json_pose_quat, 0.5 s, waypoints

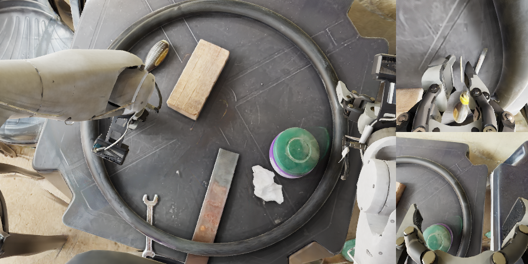R 560 -242 251, 80 13 -59, 16 -99 0, 121. L 426 209 21, -1 10 -99, 9 99 10, 11. Camera 221 -25 1073, 20 6 -98, 31 -95 0
{"right": {"position": [0.560, -0.242, 0.251], "rotation": [0.037, -0.888, -0.070, -0.453], "gripper": 0.121}, "left": {"position": [0.426, 0.209, 0.021], "rotation": [0.009, -0.046, -0.998, -0.052], "gripper": 0.011}}

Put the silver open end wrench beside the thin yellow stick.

{"left": {"position": [0.325, 0.136, 0.046], "rotation": [0.000, 0.070, -0.997, -0.021], "gripper": 0.022}}
